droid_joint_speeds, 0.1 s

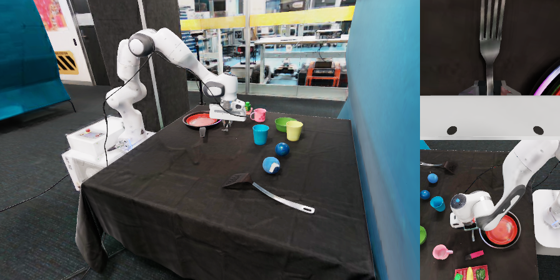R joints -2 19 19 -120 -9 135 -34, 542 160 26, -7 -2 -100, -97 -21 7, 8. Camera 1001 -917 548, -42 78 -46, 90 44 -7

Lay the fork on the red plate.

[-0.03, -0.20, 0.04, 0.05, 0.10, -0.23, -0.07, 1.00]
